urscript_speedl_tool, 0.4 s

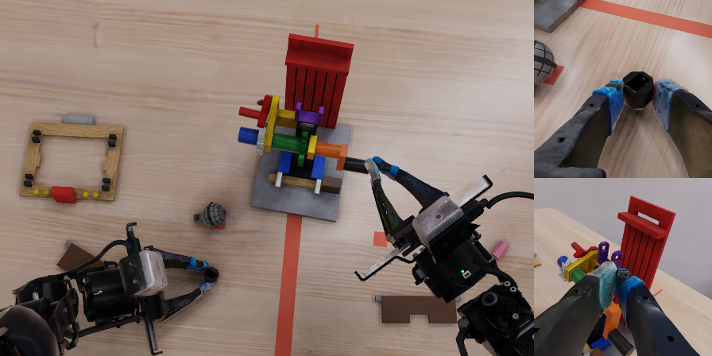R 114 698 259, -59 -5 81, 80 -17 58, 0. L -78 889 179, 91 33 25, 26 0 -97, 20. Camera 909, 0 94 33, 100 0 0

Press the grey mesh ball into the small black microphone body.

speedl(in_tool([0.000, 0.000, 0.000, 0.00, 0.00, 0.00]), a=5) # right
rq_move(255) # right
speedl(in_tool([0.001, -0.003, 0.004, 0.01, 0.00, 0.00]), a=5) # left
rq_move(159) # left
